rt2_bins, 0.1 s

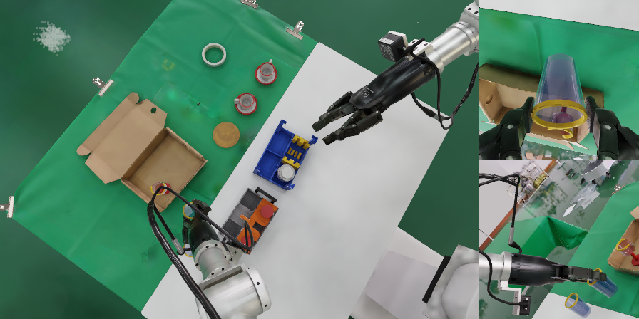R 318 -148 338, 35 87 -35, 52 -49 -70, 52. L 504 202 107, 51 -12 -85, -7 98 -18, 51. Camera 402 84 886, 8 -13 -99, -83 -55 0

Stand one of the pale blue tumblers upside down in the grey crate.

0 124 124 123 132 136 126 127 125 122 131 116 128 134 175
